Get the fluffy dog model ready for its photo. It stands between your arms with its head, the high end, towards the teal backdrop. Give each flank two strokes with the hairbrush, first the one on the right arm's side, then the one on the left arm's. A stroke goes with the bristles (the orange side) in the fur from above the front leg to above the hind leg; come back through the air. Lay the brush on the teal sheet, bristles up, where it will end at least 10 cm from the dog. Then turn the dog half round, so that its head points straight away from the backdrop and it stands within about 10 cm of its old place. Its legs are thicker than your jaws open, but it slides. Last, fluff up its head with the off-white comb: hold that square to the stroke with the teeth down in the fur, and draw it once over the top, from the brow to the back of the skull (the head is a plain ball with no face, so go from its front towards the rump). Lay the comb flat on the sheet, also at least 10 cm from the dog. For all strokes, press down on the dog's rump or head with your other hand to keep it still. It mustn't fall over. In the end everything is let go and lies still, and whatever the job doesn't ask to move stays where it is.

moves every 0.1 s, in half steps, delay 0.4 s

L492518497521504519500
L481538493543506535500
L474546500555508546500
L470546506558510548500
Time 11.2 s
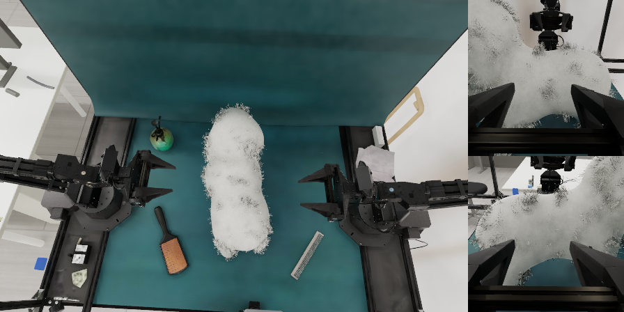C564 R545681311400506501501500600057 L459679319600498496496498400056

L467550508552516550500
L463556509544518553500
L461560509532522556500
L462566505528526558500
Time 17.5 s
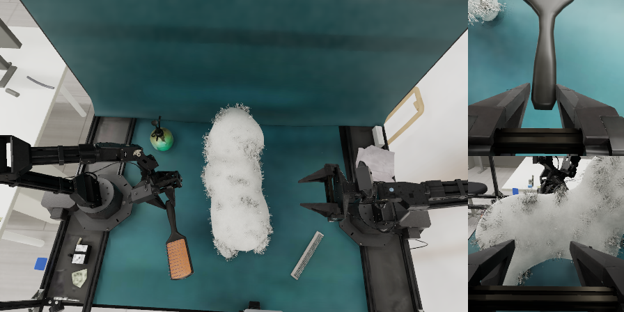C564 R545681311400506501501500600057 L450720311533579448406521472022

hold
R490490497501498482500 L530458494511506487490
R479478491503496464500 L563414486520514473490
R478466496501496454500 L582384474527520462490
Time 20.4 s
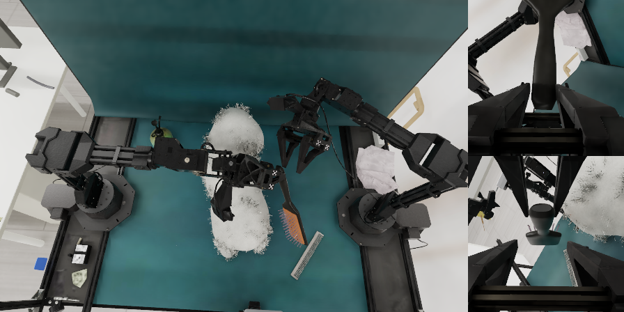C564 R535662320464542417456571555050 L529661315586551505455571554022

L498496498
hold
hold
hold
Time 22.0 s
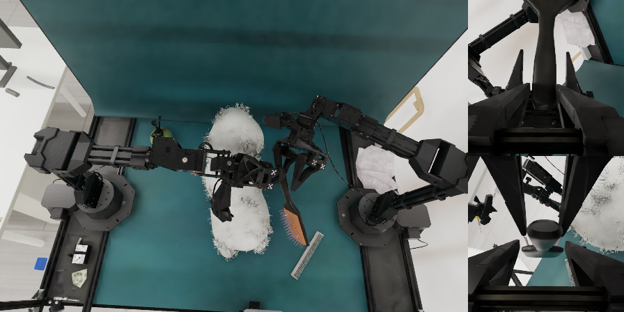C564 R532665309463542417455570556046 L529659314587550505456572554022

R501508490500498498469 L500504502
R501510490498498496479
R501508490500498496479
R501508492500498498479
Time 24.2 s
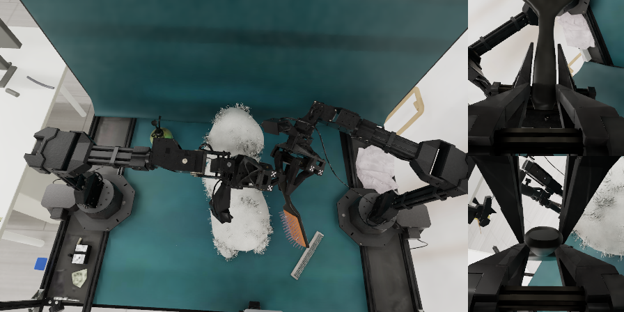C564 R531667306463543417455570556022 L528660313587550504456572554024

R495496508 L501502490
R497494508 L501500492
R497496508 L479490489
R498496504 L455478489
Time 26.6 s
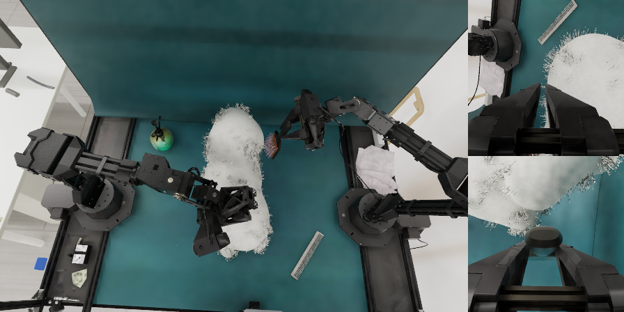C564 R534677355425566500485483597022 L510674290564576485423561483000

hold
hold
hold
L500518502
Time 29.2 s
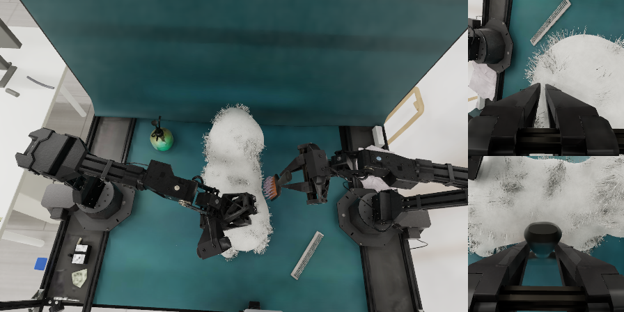C564 R532676315421561502490484598023 L510685290564575484423562482000

R504498393509494507490 L496522504502500506500
R513500405510494505490 L496520504502500506500
R522500416510494505490 L494522504502500506500
R533494480508496505490 L496522504502500506500
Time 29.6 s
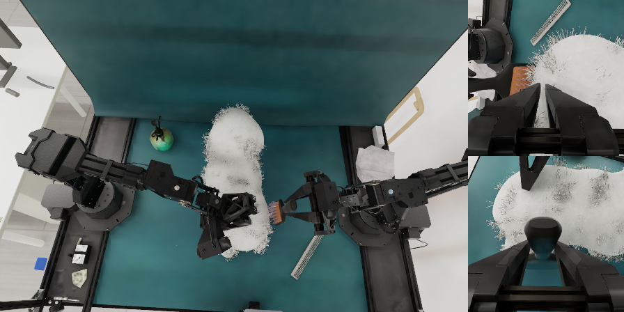C564 R534676296418558499490487599023 L510685290564575484423562482000

R542496531508498503490 L496520504502500506500
R522496589508502501490 L496522504502500506500
R500500612506502502490 L496522504502500506500
R484502613 L496522504502500506500
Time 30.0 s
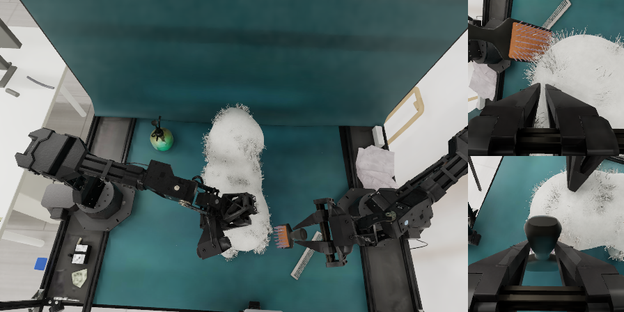C564 R538677281417556497487486598023 L510685290564575484423562482000

R483500601 L494522504502500506500
R486502585500502498490 L496520504502500506500
R485502577 L494520504502498506500
R485502577 L496520504502500506500
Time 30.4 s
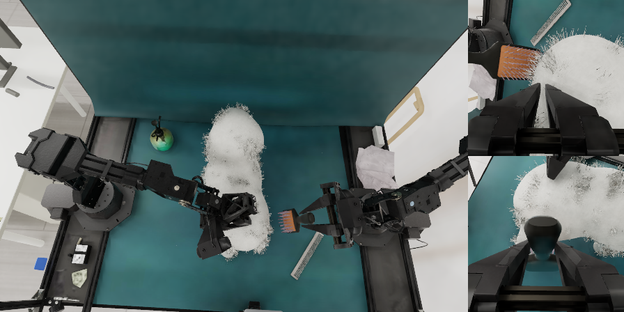C564 R542676294417555498486482597022 L510685290564575484424562482000

R484500579 L496520504502500506500
R481498594 L496520504502500506500
R479496606 L496520504502500506500
R477496626496504500490 L496520504502500506500
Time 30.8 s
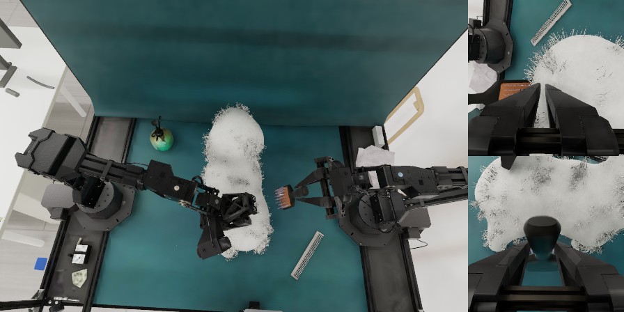C564 R541676310417556500486480597022 L510685290564575484424562482000

R476496638 L494522506503500508500
R476494648496502500490 L496520504502500506500
R477494650 L496522504502500506500
R483496597 L496522504502500506500
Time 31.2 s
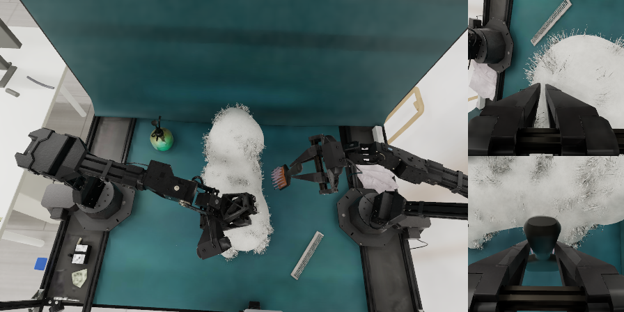C564 R539677327417556500487480597022 L510685290564575485424562482000

R489498543 L496520504502500506500
R488496507 L496520504502500506500
R490496501 L494520504503500508500
R490498501 L494524504503500508500
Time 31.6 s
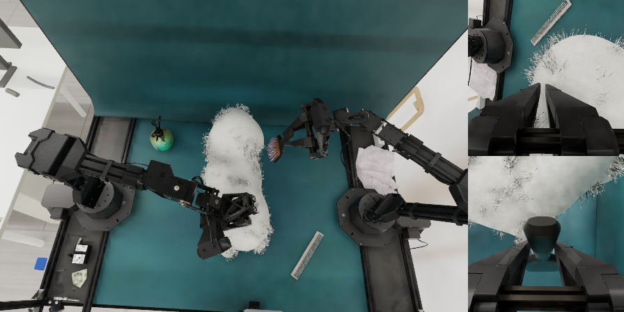C564 R536677352418557502489481597022 L510685290564575484424562482000

R492498501 L496522504502500506500
R494498500 L496522504502500506500
R496496498 L496520504502500506500
R496498498 L494520504503500508500
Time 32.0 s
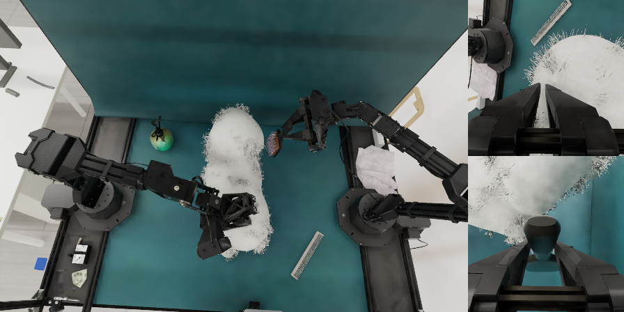C564 R535676355417556501489482598022 L510685290564575484424562482000

L496520504502500506500
L496520504502500506500
L496522504502500506500
L496522504502500506500
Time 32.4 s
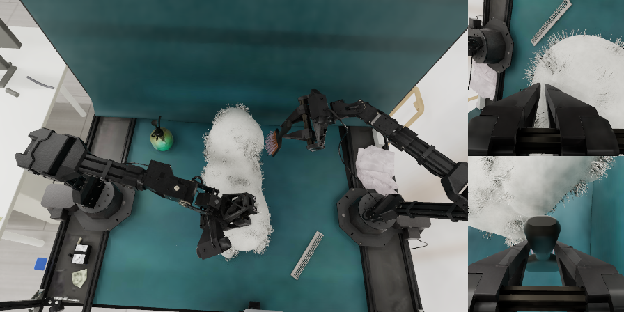C564 R535676355417556501488482598022 L510685290564575484424562482000

R484500495 L494522504503500508500
R469502488 L494520504503500508500
R458504477500498500490 L496522504502500506500
R458504471 L496522504502500506500
R478502445500498502490 L494522504503500508500
R498500422 L494520504503500508500
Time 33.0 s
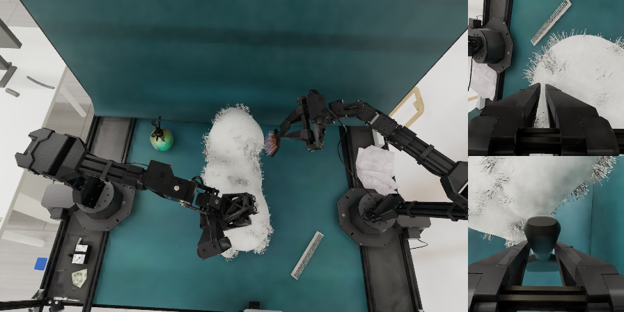C564 R533676355417556500488481598022 L510685290564575484424562482000

R513500401500500504490 L496522504502500506500
R514498389 L496520504502500506500
R514500385500496506490 L496522504502500506500
R514502387500496506490 L496522506502500506500
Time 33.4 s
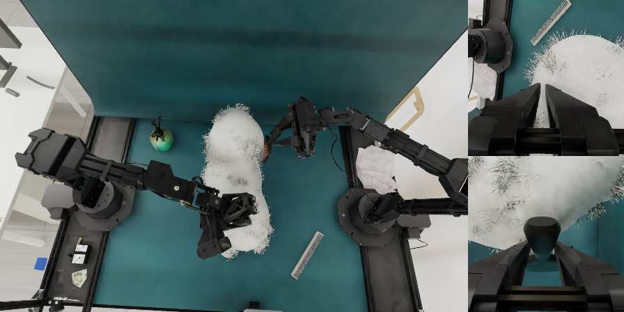C564 R527677348417556500487482597022 L510685290564575484424562482000

R512504391500496506490 L496522504503500508500
R512502393500496506490 L496522506503500508500
R511502407502496506490 L496520504502500506500
R510504417506496506490 L496520504502500506500
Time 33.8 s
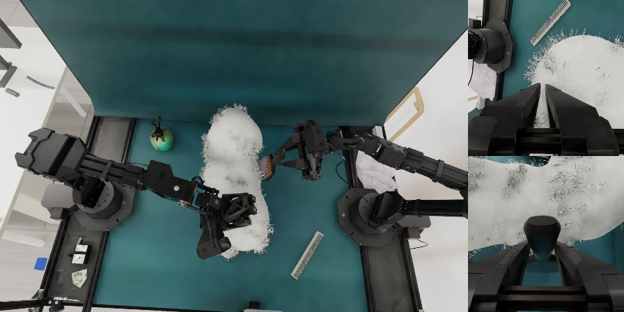C564 R529676331416554500489482598023 L510685290564575484424562482000

R509504429506496506490 L496520504502500506500
R509502431509496507490 L496518504502500506500
R507500433509496507490 L496518504502500506500
R507500431509496507490 L496518504502500506500
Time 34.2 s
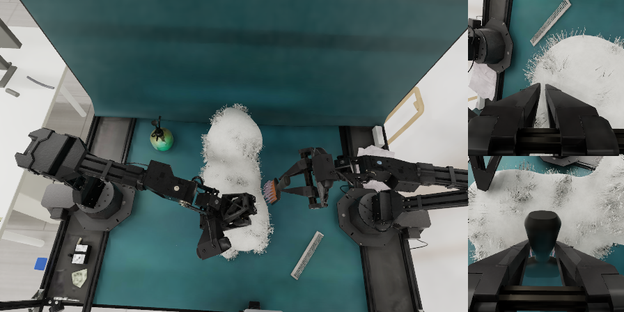C564 R531676313414551498488485598023 L510685290564575484424562482000

R509500425509496507490 L496520504502500506500
R508504417509496507490 L496520504502500506500
R510506411510494505490 L496518504502500506500
R514504409511494507490 L496518504502500506500
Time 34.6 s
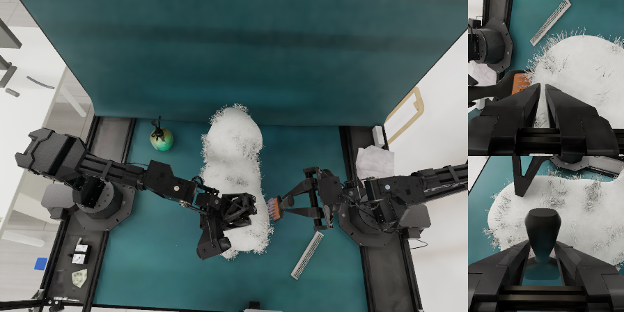C564 R532676300413549497489486598023 L510685290564575484424562482000

R528500440510496499490 L496518504502500506500
R540494469508496493490 L496520504502500506500
R501492486504496476490 L506488502502500506500
R461488483501492464490 L514460501502500506500
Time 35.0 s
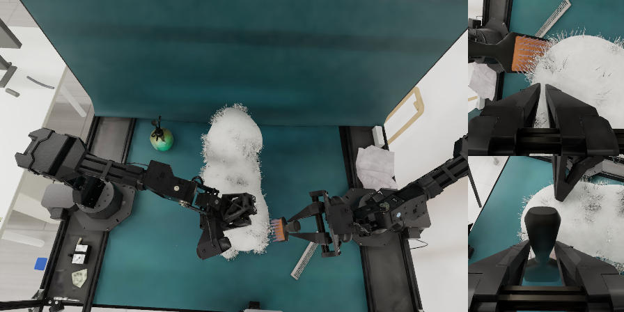C564 R535677284412547495487487598023 L510685290564575484424562482000

R424488479497492452490 L507436489514510505514
R408492476496492446490 L497410480526520498507
R406492471494492442490 L476416466540534495508
R406492469494490440490 L458432449548546497500
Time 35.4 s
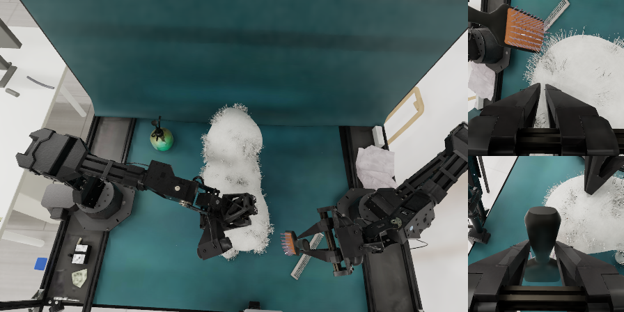C564 R538677275418556492480485597022 L510685290562577485422560482000

R439492482495496462490 L454438445552550498511
R474494498499500484490 L456438449554548498508
R494492506 L468440450554548496511
R497492508 L478444449554548498508
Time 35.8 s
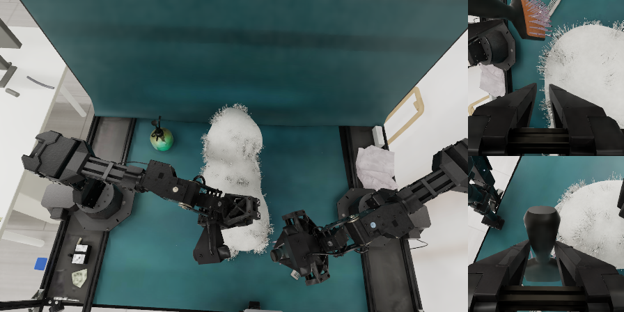C564 R523676269443581486469494595022 L509676288558581492419558504010

R497490510 L493448452554546498511
R497492510 L503446454554546498508
R499494508 L511446453554546498512
R499496508 L515446453554546498508
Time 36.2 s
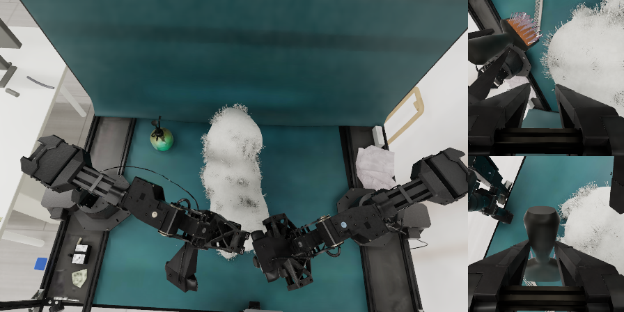C564 R518676267454587484468500595022 L502668279555583502426548547024

R498494506 L517446453554546498511
R500496504 L517448453554546498508
R500496504 L508458469534528498500
R500496504 L497468488512512495500
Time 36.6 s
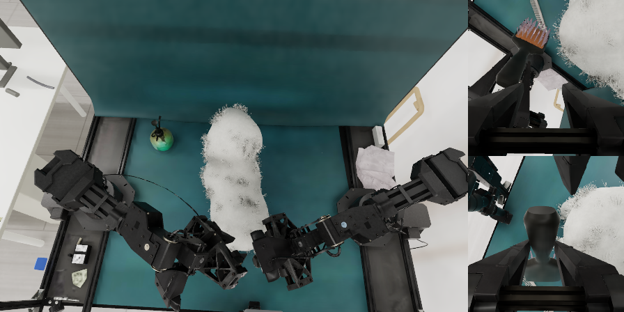C564 R518676267453587485468499595022 L503662271556581514445524580039

R500496502 L494476498
R500496500 L494476502
L494478504
R502496500 L492478505
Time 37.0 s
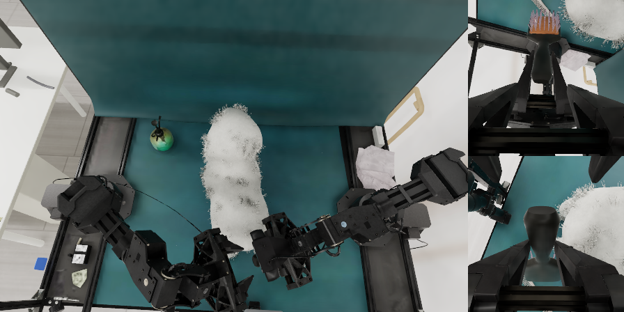C564 R518676268453587485468499595022 L506658264559577522465499594048

R502496500 L492478505
L492480503
L494484500
L496492498
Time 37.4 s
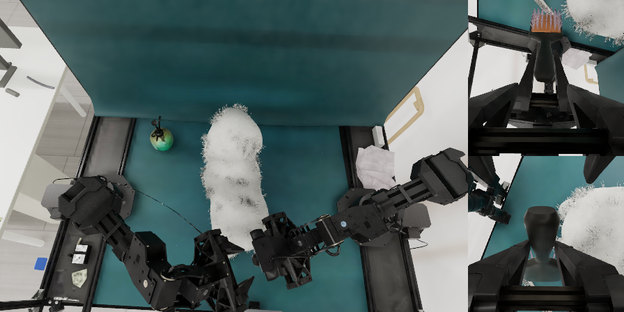C564 R517675268453587485468499595022 L507658263560577522466499594048

L498494500
L500496500
hold
hold
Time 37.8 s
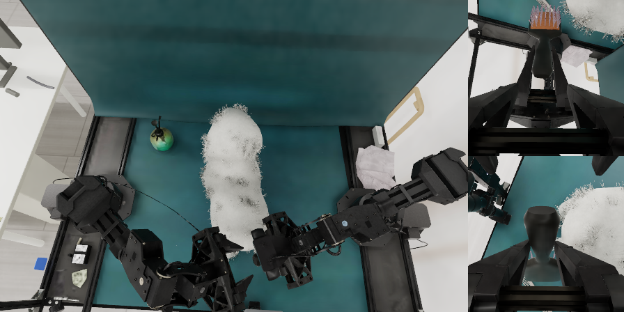C564 R518675268453587485468499595022 L506656264561576522466500594048

hold
L516518505502500498500
L533538510
L545560517504498500500
L552568522506496500500
L542554525
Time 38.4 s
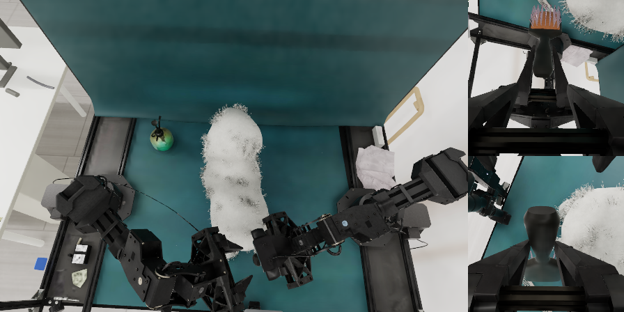C564 R518675268453587485468499595022 L506655264562576521467500594048

L532544522
L519534515
L515528511
L511526511500496504460
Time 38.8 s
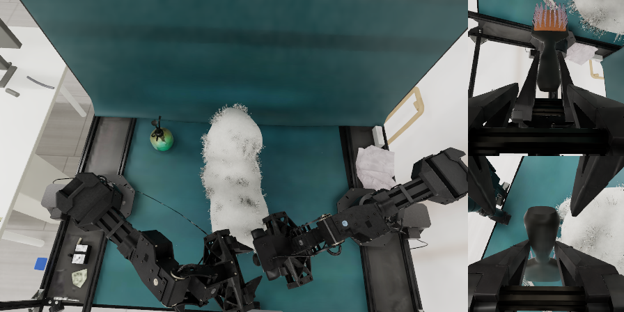C564 R518675268453587485468499595022 L512662264564574522468499595048

L509526509500496504460
L509524511502496506467
R498502504 L507522508502498504479
R498502504 L507522508500496504479
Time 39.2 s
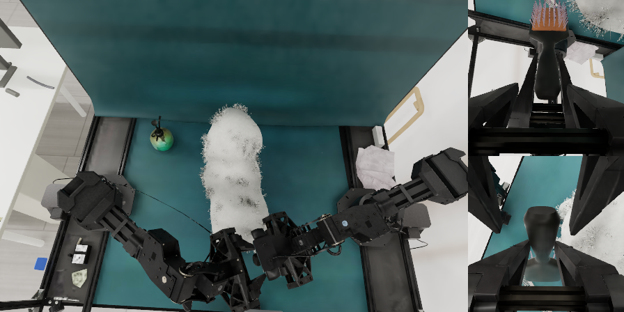C564 R518675268453587485468499595022 L514664265564573522468499595041

R498500504 L507520508500496504479
R498498502 L507520510
R496498504 L505518508
R498498502 L505518508
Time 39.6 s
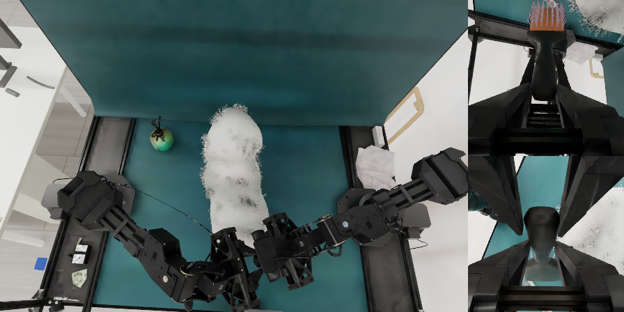C564 R518675267453587485467499594022 L515664266564573522468499595022

L504516506
R496496500 L504512504
R496496502 L504512504
R498496500 L504512504
R496496502 L504512504
R498498502 L504512504
